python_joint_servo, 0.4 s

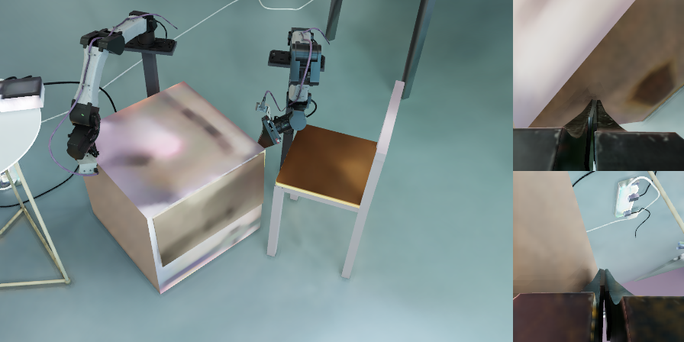R joints -8 165 120 -51 27 -39, 426 -443 442, -15 -44 -89, 56 -78 29, 0. L joints 6 159 36 65 61 88, 292 182 414, 34 -85 -41, -86 -11 -50, 0. Camera 1708 303 1802, -68 -6 -73, -12 99 4
right.servo_j([-0.140, 2.884, 2.103, -0.885, 0.472, -0.679])
right.gripper.move(0.000)
left.servo_j([0.102, 2.768, 0.621, 1.127, 1.069, 1.532])
left.gripper.move(0.000)

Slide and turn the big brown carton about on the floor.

right.servo_j([-0.134, 2.887, 2.073, -0.967, 0.437, -0.661])
left.servo_j([0.104, 2.768, 0.625, 1.132, 1.105, 1.533])
